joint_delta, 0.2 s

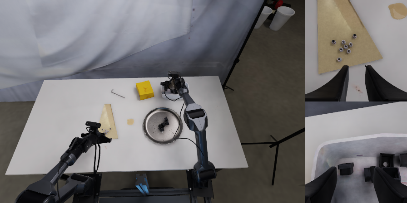R joints 16 139 -118 -1 41 20, 601 -210 80, 55 8 -83, -11 -98 -17, 47. L joints -18 64 -27 0 27 -1, 243 231 120, 51 -14 -85, -25 -97 0, 20. Camera -117 -44 1026, 53 -3 -85, -6 -100 0

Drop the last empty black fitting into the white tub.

R501471538502493506501 L500500500500500500501
